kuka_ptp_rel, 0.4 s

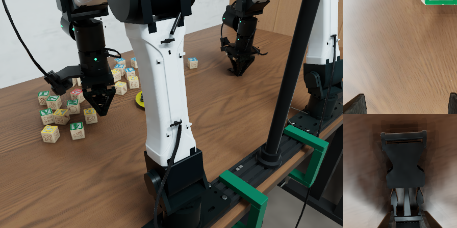R joints -13 109 63 -43 -1 2, 320 -326 13, 3 -1 -100, -27 -96 0, 18. L joints -7 101 76 -65 0 -73, 316 217 100, -1 0 -100, 92 -39 -1, 55. Camera -212 458 456, 62 -54 -56, -65 -76 0

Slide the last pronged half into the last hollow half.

R: PTP_REL {A1 -0.01, A2 -0.05, A3 -0.08, A4 2.14, A5 0.01, A6 0.31}
R: GRIP(0.0)
L: GRIP(54.3)
